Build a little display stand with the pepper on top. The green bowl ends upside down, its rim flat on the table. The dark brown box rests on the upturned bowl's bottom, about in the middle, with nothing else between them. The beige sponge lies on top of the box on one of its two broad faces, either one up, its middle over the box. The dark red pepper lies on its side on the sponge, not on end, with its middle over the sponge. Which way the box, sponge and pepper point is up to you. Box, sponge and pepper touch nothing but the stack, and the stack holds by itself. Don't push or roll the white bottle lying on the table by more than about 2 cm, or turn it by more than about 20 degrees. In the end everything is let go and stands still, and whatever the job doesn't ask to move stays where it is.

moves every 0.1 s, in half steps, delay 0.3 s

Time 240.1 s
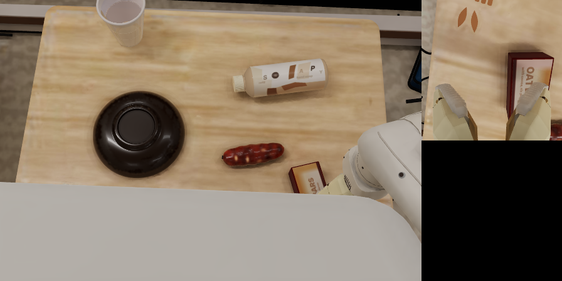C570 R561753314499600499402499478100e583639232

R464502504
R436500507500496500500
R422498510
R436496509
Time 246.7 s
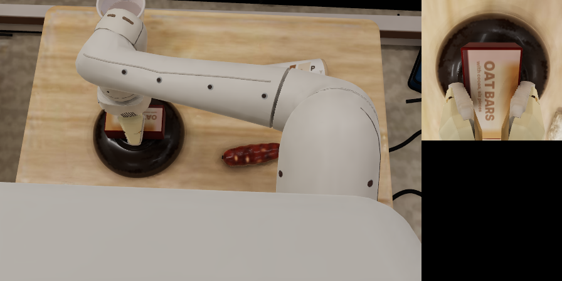C570 R456753352501600500497500400070e532648309

R500496498500500500505
R498478498
R498460498
R483424483500490502500e491444476
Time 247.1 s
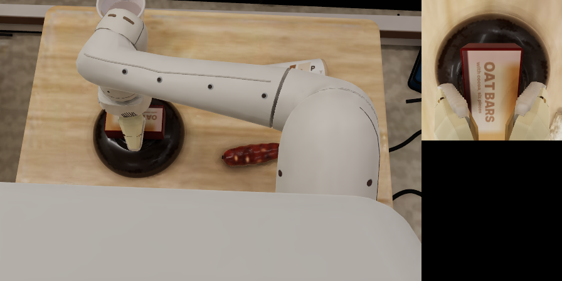C570 R456753352501600499497499400095e532648309

R470398465500480502500e487426469
R451418440504450500506
R436452415502426500506
R427478401500420500508
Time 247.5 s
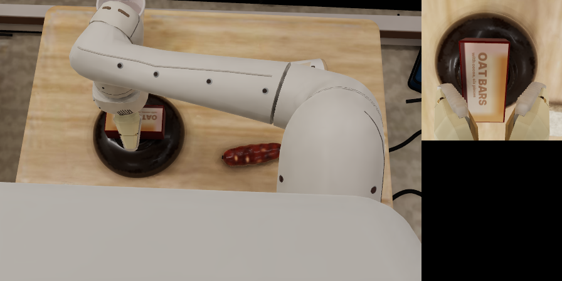C570 R455746349500600498500498400095e532644307

R425488401500420500505e452472502
R425498401500420500505e444474507
R425502403502420502500
R434532411500420502500
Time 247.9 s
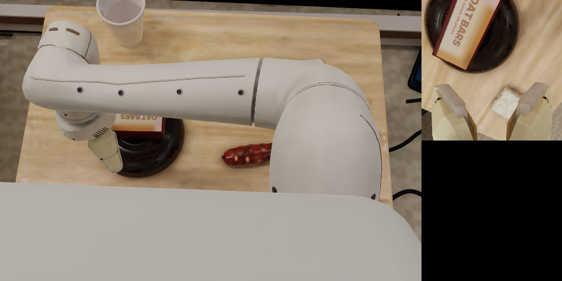C570 R442735332501600499551499414104e525635305

R442560423500420500500
R466582450500436498500
R481586471498452500500
R495566488498474500500
